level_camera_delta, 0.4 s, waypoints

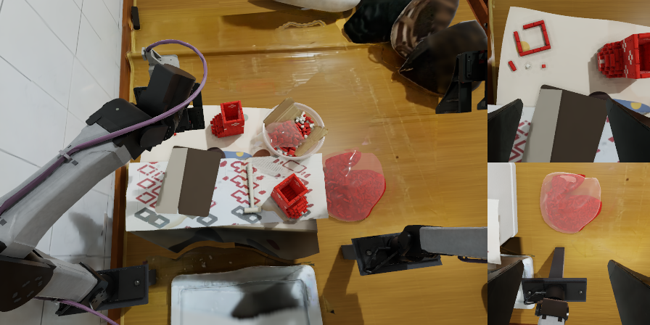R 441 437 278, -6 89 44, 99 1 11, 87. L -164 551 317, -9 70 71, 100 3 9, 87. Camera 741, 0 94 33, 100 0 0

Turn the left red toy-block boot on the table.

L626541575527491502500
